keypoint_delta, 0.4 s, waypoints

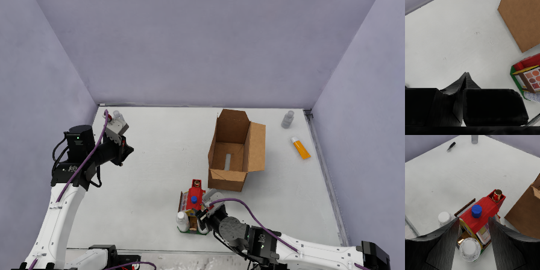R -17 771 249, -64 23 73, 75 0 66, 44. L -257 709 428, 51 48 71, 82 -1 -58, 0. Camera 980, -1 83 56, 100 1 0

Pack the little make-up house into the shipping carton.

R476538530505502508508502504 L500499500501498502501497502
